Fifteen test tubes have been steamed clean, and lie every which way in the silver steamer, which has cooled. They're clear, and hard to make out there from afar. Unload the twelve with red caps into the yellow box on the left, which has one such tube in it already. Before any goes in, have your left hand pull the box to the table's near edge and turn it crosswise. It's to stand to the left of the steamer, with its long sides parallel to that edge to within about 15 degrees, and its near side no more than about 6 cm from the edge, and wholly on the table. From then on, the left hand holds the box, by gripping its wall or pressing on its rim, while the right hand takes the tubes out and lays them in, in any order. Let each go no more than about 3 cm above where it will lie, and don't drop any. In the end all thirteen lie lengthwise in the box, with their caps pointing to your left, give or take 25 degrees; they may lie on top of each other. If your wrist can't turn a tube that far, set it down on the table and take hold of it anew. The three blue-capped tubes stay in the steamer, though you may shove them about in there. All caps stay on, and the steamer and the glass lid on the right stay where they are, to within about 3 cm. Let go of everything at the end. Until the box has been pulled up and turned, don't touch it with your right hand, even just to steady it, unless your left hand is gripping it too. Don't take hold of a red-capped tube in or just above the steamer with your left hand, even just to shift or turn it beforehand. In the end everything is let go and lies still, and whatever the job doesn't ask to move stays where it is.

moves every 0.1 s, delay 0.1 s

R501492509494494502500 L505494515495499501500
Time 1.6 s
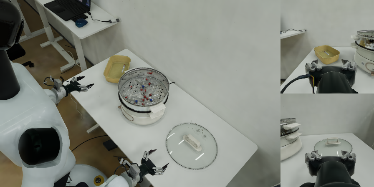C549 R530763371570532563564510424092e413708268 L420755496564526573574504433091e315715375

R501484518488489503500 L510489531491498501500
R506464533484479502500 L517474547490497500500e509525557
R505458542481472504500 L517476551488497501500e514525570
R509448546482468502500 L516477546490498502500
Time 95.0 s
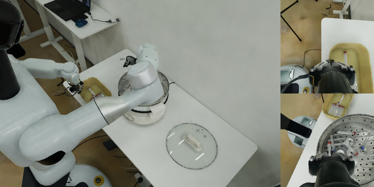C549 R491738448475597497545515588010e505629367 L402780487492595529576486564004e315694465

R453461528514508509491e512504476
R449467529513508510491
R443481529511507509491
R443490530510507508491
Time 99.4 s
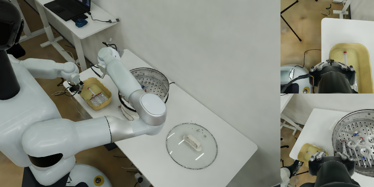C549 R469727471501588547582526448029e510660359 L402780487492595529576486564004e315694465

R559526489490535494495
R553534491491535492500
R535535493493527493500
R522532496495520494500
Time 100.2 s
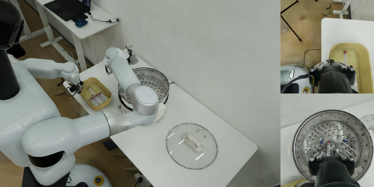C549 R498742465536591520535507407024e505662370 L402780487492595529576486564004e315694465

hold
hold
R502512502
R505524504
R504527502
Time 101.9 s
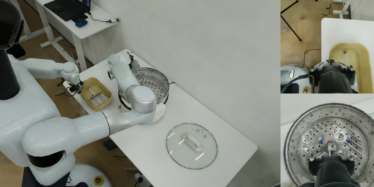C549 R500753467536591521536507407010e503663371 L402780487492595529576486564004e315694465

hold
R495487498500498501492
R491473497500496501492
R485462501502487503492
R479459503504479505492
R470455503506473506492
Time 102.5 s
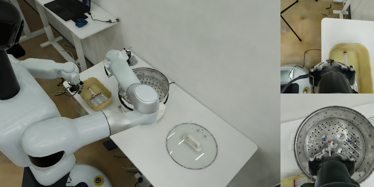C549 R494743466530592526548509413010e506659368 L402780487492595529576486564004e315694465

R461452505507469505492
R451461508509467503492
R444471511509467501491e504502490
R441495510508468498491e499512500
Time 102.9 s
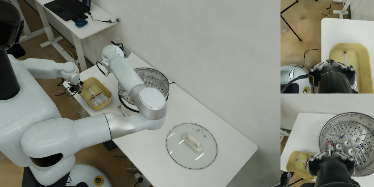C549 R477727470508589544581520444010e510653360 L402780487492595529576486564004e315694465

R438513513508469498491
R442536508505469496491
R449547507505470494491
R458558505503470492491e489507520
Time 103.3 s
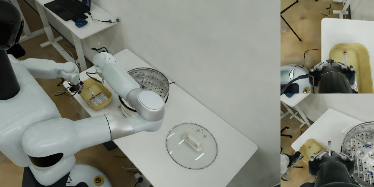C549 R455733477491583555598518488010e509659362 L402780487492595529576486564004e315694465

R465563504502470491491e487499526
R478565505502471488491
R483566507502472488491
R486566507501473489491
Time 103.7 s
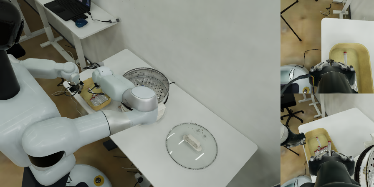C549 R442756481479582553595504532010e503661372 L402780487492595529576486564004e315694465

R489564507500474489492e472506536
R494550507500481492492e476509528
R496539506500488494492
R498527505500495497492
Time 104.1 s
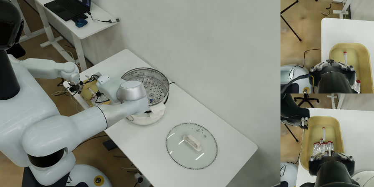C549 R438777484473584547580492560010e495664383 L402780487492595529576486564004e315694465

R497520502
R498511501499500500514e497516498
R498506500499500500508e500514495
R498501501500500501505
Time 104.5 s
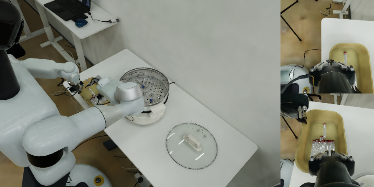C549 R438784485474585545577491563014e492669385 L402780487492595529576486564004e315694465

hold
hold
hold
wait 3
R501481496500502501500
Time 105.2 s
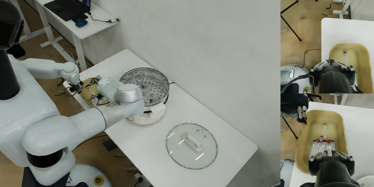C549 R437784485474585545577491563017e492670383 L402780487492595529576486564004e315694465

R503462492500503502500
R507445492501511504500
R512439493502518506500
R511434491501520508500
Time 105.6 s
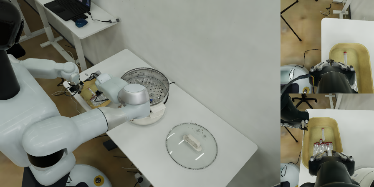C549 R439770482476584548585494553017e498665377 L402780487492595529576486564004e315694465

R516432491500522509500
R521431493500522510513
R527434493498521510513e518472475
R538440492496522509510e516461479
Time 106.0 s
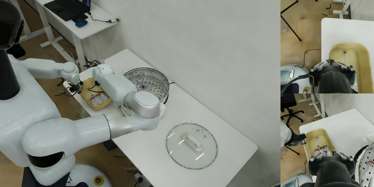C549 R446745477480583553597508523024e507662365 L402780487492595529576486564004e315694465

R548443493495522506500
R558460490493522506493
R564474489491522507492
R567502491489523506494e503473492
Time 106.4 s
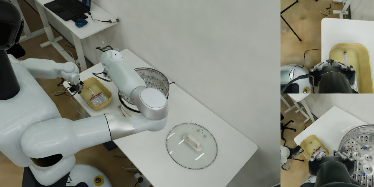C549 R464727472486586549597521491026e512650357 L402780487492595529576486564004e315694465

R565522494488524504500e499482504
R542540499488521502500
R520544505489517502500
R501530504493508502500
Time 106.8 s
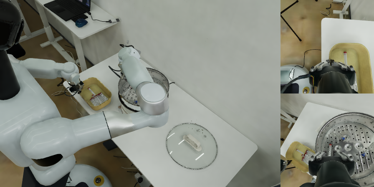C549 R485736470494592538587523457023e511645358 L402780487492595529576486564004e315694465

R499512502498502500500
hold
hold
hold
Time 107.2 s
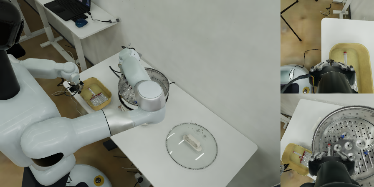C549 R485741471495594535585523452023e509648363 L402780487492595529576486564004e315694465

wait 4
R498513502
R497525505
R495527504
R496521503
R498514503
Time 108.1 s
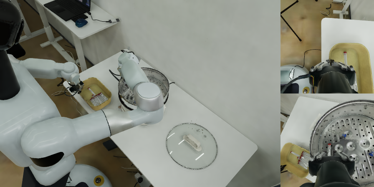C549 R484749473495594535585522452023e508651365 L402780487492595529576486564004e315694465

R499511502
R500508502500501500491e497496506
R500506501500500500491e498493506
R501503500499500500494
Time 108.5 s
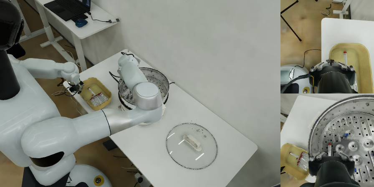C549 R484753474495593535585523452018e507653367 L402780487492595529576486564004e315694465

R501502499
R500501499499500500486
R500500498500500500486
R500499499500500500492
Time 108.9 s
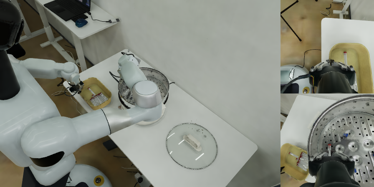C549 R484753474495594535585522452010e507652367 L402780487492595529576486564004e315694465

R500499499500500500492
R501500500500500500491
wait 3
R502484497501498500491
R502469495502496499491
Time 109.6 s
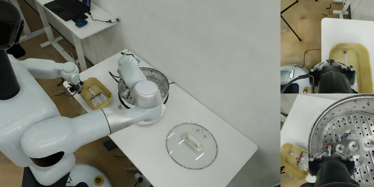C549 R483753473495594535585522452010e508651367 L402780487492595529576486564004e315694465

R498450500507489498491
R491440505511482496491
R479439514513479495491
R468443521513478494491e498466498
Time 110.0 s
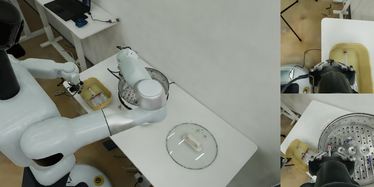C549 R481735474491590543593523472010e510643361 L402780487492595529576486564004e315694465

R452470525512477493491e491475515
R445495525511478491491
R441527515507478491491
R444544509506478491491
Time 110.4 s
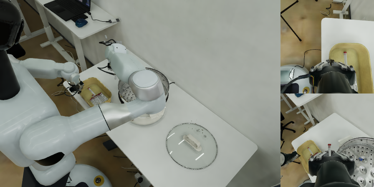C549 R464725485486583554599513505010e507636366 L402780487492595529576486564004e315694465

R451557500504478491491e484515530
R456562495503478491491e483516529
R468566495502478490491
R474569496501479490491
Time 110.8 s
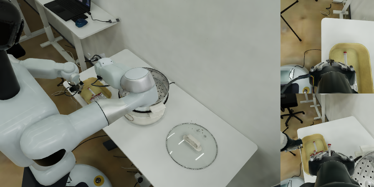C549 R446746487480581555593498537010e501643377 L402780487492595529576486564004e315694465

R482565500500481490491
R485560502500482492491e481539519
R491551506500490495491e487546509
R493546506
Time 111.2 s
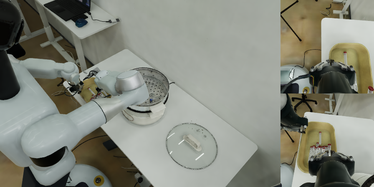C549 R440770488477583551579485560010e494655385 L402780487492595529576486564004e315694465

R492531506
R494521504
R496509502500501501514
R497503501500501501508
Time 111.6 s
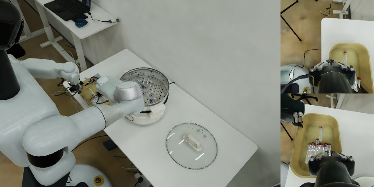C549 R439781490477583550578485560011e491668385 L402780487492595529576486564004e315694465

R498500501500500501505
hold
hold
R498499501
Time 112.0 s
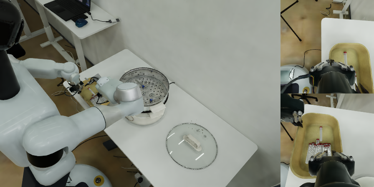C549 R439782490477583550579486560018e491669385 L402780487492595529576486564004e315694465

R498499501
Re501504498
Re501504498
hold
